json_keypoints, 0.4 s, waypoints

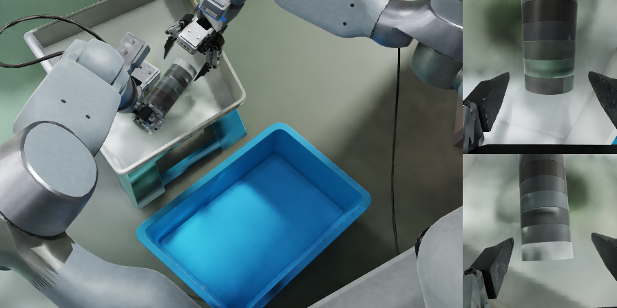R 611 49 310, -5 55 -84, 86 45 24, 74. L 552 162 314, 8 -15 -98, -88 -47 0, 74. Camera 113 201 1380, 26 -14 -96, -47 -88 0
{"right": {"points": [617.6, -16.5, 410.7, 570.6, 27.6, 299.1, 651.6, 70.6, 321.9]}, "left": {"points": [542.7, 180.3, 432.0, 511.0, 139.6, 313.9, 593.8, 184.0, 313.7]}}

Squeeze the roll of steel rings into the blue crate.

{"right": {"points": [617.9, -17.7, 388.0, 570.8, 25.9, 276.2, 651.8, 68.9, 298.8]}, "left": {"points": [541.1, 181.0, 403.6, 508.9, 140.3, 285.7, 591.4, 184.8, 285.1]}}
